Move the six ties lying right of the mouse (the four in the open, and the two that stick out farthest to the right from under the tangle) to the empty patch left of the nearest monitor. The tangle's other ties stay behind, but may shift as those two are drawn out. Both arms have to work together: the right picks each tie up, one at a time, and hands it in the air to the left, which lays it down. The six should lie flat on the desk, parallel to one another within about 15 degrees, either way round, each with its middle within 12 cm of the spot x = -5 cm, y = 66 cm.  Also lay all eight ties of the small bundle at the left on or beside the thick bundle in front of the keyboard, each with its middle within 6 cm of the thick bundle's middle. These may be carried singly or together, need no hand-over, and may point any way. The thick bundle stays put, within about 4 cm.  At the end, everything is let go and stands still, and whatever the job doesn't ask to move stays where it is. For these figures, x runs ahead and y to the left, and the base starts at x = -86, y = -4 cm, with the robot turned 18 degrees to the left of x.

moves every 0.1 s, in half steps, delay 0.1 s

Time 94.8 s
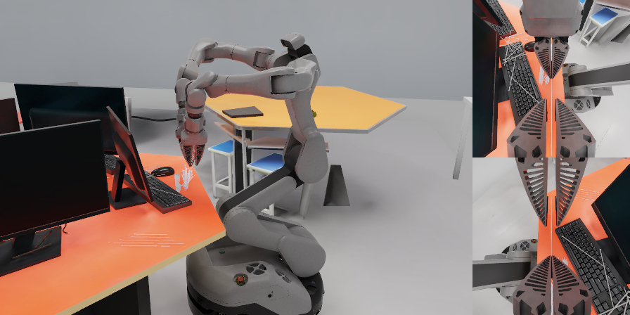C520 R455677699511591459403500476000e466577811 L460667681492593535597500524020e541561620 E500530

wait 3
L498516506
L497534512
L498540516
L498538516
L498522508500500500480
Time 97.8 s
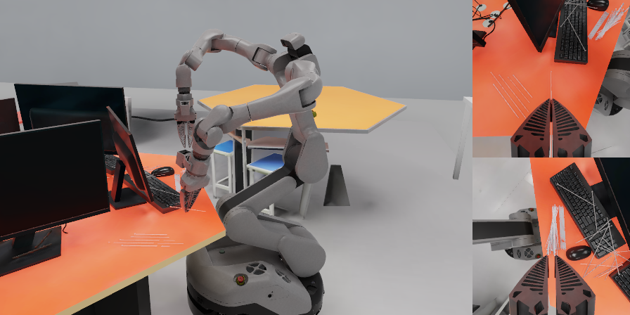C520 R445672754503599489401501488015e475567831 L454688610471593522565502576001e552571615 E500530

R484494547508504502500 L431524422504454507500
R490496526 L428524431506454508500
R494496507 L427524435506454508500
R496496501 L427526435504454507500
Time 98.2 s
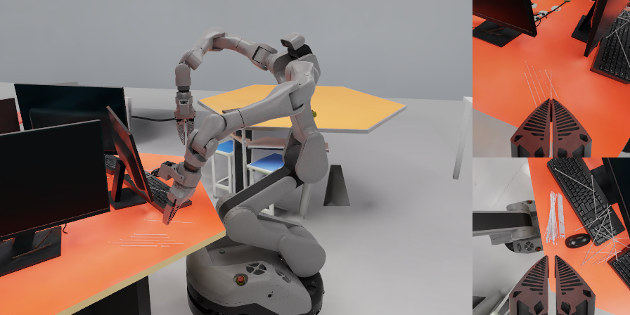C520 R444672760502600492401501490015e477566834 L438691594458590514536502593001e541576619 E500530

R496498501 L426526437506454508500e435544529
R496498501 L433536445506458508500e428550540
L449558454507462504500
L467548476504478501500
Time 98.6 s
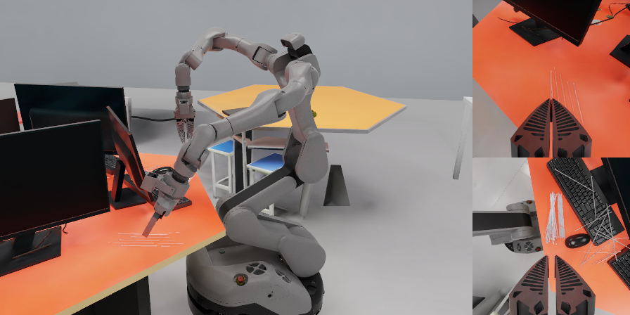C520 R443671760502600492401501490015e477566834 L425697580450586502504500600001e529583625 E500530

Re501484496 L484542506
Re501486496 L495526511
R495494494 L498510506
hold
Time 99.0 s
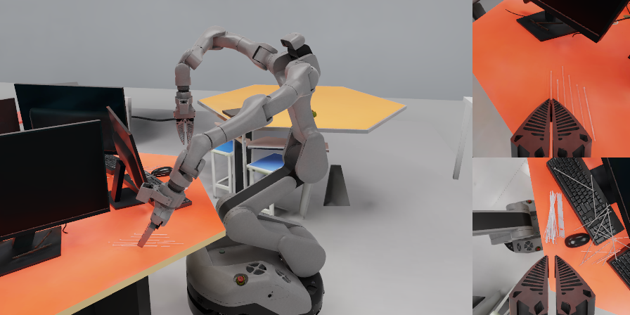C520 R443671760501600492401501490015e477564834 L422703580449586501501499600001e520588632 E500530

hold
hold
hold
hold
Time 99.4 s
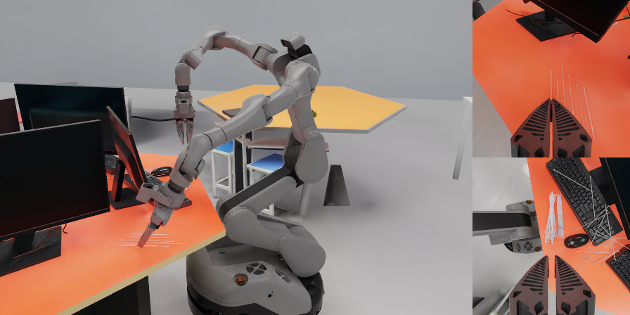C520 R443671760501600492401501490015e477564834 L422703581449586502502499600001e520588632 E500530

hold
hold
L500504500
L500510500
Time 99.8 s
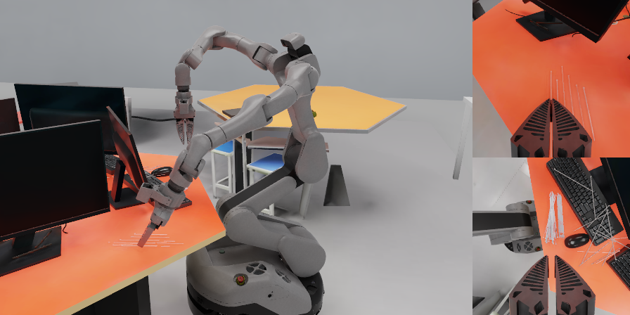C520 R443671760502600492401501490015e477564834 L422703580449586502502499600001e519589633 E500530

L499508502500500500514
L499502502500500500512
L498496499500500500508
L501494498
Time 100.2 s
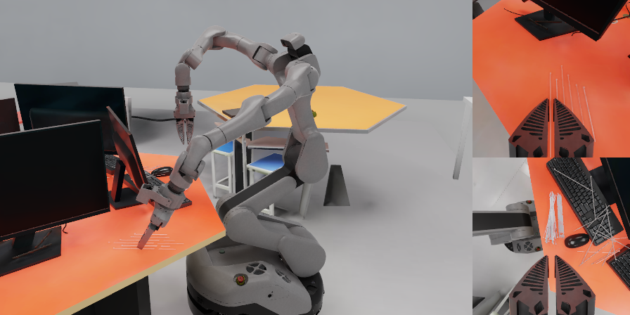C520 R443671760502600492401501490015e477564834 L422704581449586502502499600011e519589633 E500530

L500478500e527480472
L501460496
L523438492499500489537
L540420491498500477537
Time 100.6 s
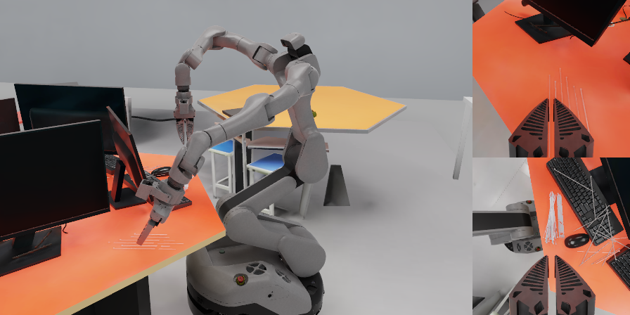C520 R443671760502600492401501490015e477564834 L423699581451587502502499600020e521585631 E500530

L545414494498498470519
L542416498498498470500e427454573
L529436502500500477500
L501436502499500487500
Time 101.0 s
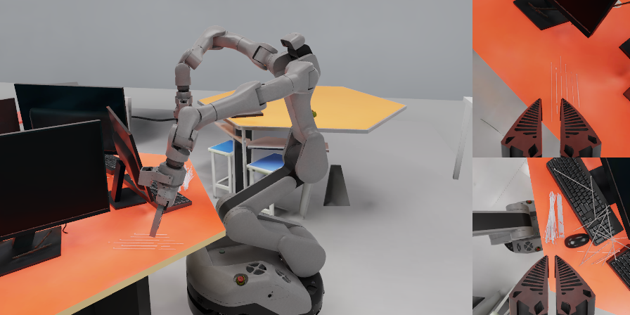C520 R443671760502600492401501490015e477564834 L435684580471596501502500600047e514576638 E500530

L502472501500500492500e499486504
L501492498e507492491
L501498496e510496488
L501498496e510496488
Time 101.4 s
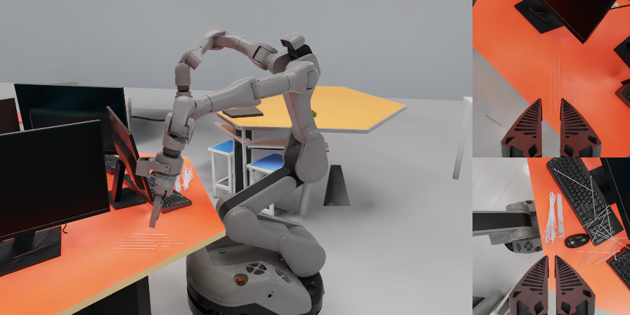C520 R443671760502600492401501490015e477564834 L435681581473596500502500600047e510574642 E500530

Le510496488
Le510496488
Le510498486
Le510498486
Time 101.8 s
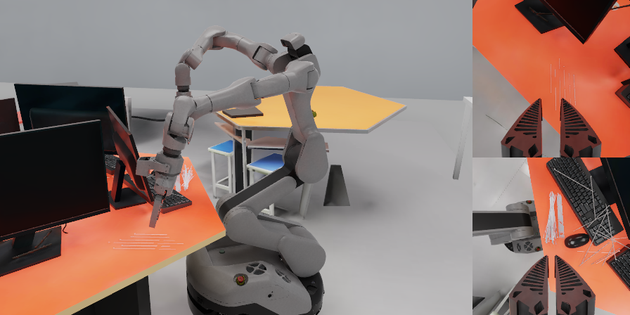C520 R443671760502600492401501490015e477564834 L436681581473596500502501600047e510574642 E500530

Le510498486
Le510498486
Le510498486
Le510498486
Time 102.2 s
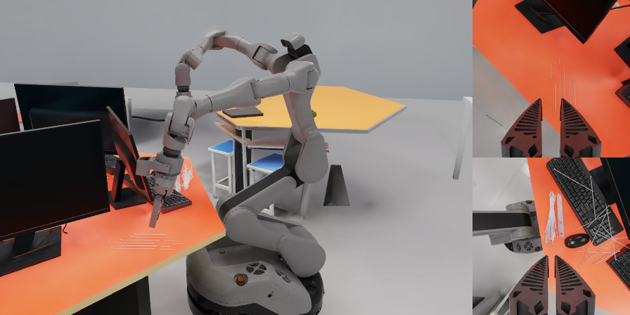C520 R443671760502600492401501490015e477564834 L436681581473596500502501600047e510574642 E500530

Le510498486
Le510498486
Le510498486
Le510498486
